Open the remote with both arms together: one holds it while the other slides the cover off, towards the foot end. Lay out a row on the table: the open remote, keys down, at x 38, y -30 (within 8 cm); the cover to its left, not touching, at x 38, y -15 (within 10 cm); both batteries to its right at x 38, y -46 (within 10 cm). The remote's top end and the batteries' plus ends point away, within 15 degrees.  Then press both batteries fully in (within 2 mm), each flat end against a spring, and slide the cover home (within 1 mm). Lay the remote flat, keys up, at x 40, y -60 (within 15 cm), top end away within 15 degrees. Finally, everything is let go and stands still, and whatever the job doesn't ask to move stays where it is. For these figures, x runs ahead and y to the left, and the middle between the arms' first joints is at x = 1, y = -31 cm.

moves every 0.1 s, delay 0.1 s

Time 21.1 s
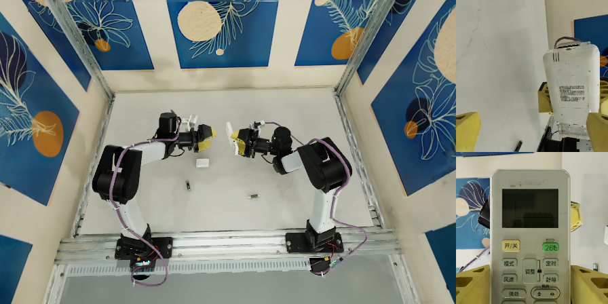C559 R501700384402500522499600499054 L485706391594526522529405490079

L518486497484501471500
L528491495486504478500
L524479495496505485500
L516468497505504490500
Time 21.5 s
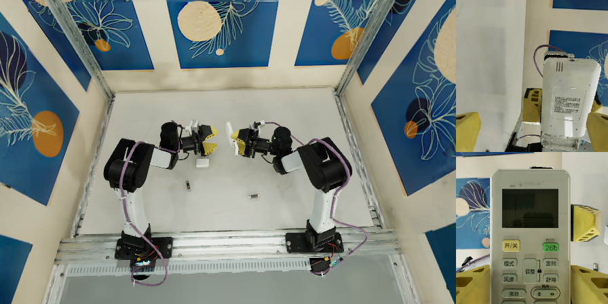C559 R501700384402500522499600499054 L490709391597510523508401510079

L505469502509502493500
L501474504509501494500
L501476504509501495500
L501477503509501496500
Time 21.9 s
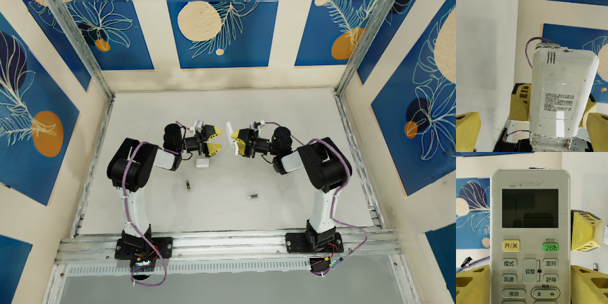C559 R501700384402500522499600499054 L493706390598506521504401511079

L501480503509501496500
L501483502508501497500
L501488501506501498500
L500494500503501499500
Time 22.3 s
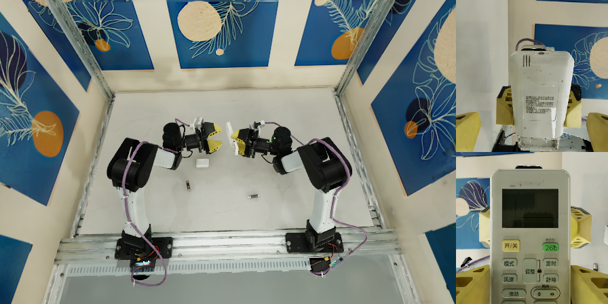C559 R501700384402500522499600499054 L493702391598502521501400505079

L500498499
hold
hold
hold
